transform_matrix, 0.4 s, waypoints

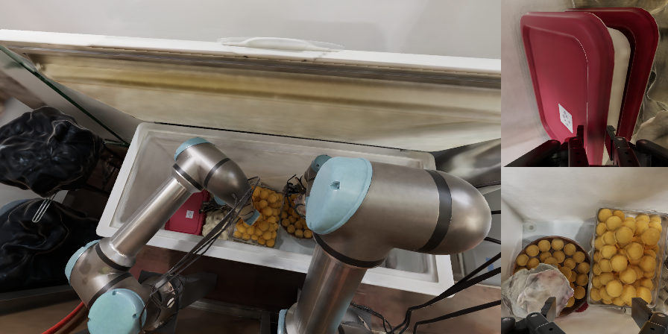R 452 -151 470, -10 15 -98, 3 99 15, 87. L 370 338 209, -41 73 -55, 9 -57 -82, 28. Camera 182 -47 1456, 36 12 -92, 15 -99 -7
right matrix: -0.994 0.027 -0.103 0.452 0.011 0.989 0.150 -0.151 0.105 0.148 -0.983 0.470; gripper: 0.087
left matrix: 0.909 0.095 -0.407 0.370 0.385 -0.567 0.728 0.338 -0.162 -0.818 -0.552 0.209; gripper: 0.028

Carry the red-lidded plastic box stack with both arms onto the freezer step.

right matrix: -0.994 0.025 -0.102 0.452 0.010 0.989 0.150 -0.151 0.105 0.148 -0.983 0.471; gripper: 0.088
left matrix: 0.918 0.003 -0.397 0.370 0.301 -0.656 0.692 0.339 -0.259 -0.754 -0.603 0.234; gripper: 0.000
